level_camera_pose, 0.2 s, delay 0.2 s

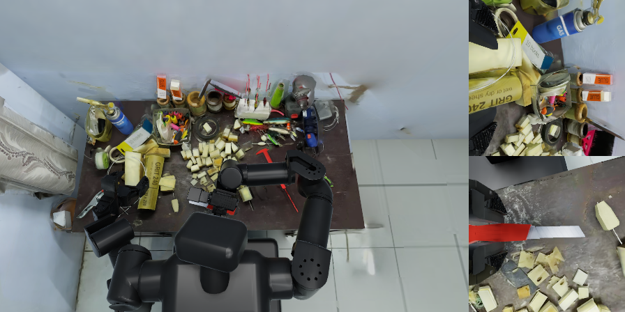R -62 1203 162, -13 99 2, 25 1 97, 28. L -396 1110 291, 16 58 80, 98 2 -21, 82. Camera 1257, 0 95 31, 100 0 0
R484801290487599502525501597028 L401778323516558580598502479082

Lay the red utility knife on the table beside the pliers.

R485796291487599503525500597000
